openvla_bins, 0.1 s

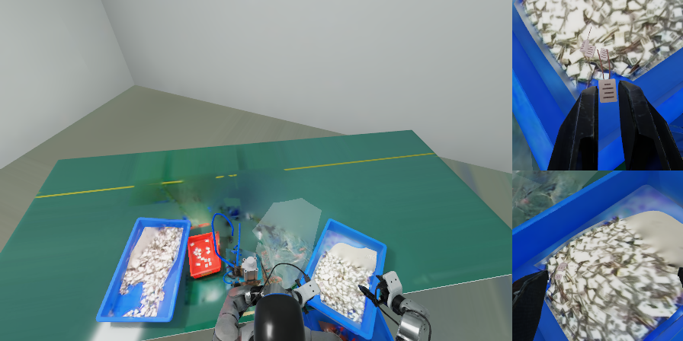R 419 412 823, -37 -14 92, 92 -21 34, 82. L 225 495 900, 70 19 69, 40 69 -60, 10. Camera 1094, 2 -67 -74

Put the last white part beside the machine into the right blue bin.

128 128 128 128 128 128 255 132 127 131 127 127 130 0
